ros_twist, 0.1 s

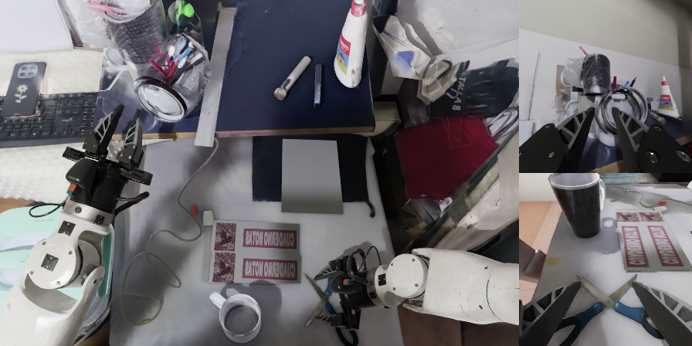R 321 -136 37, 1 64 -76, 100 0 0, 82. L 524 221 424, 92 -30 26, -31 -95 0, 27. Camera 102 -8 1051, 46 1 -89, 3 -100 0

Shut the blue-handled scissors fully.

right_twist: {linear: {x: 0.006, y: 0.002, z: -0.010}, angular: {x: 0.00, y: 0.00, z: 0.00}}
right_gripper: {position: 0.082}
left_twist: {linear: {x: 0.000, y: 0.000, z: 0.000}, angular: {x: 0.00, y: 0.00, z: 0.00}}
left_gripper: {position: 0.028}
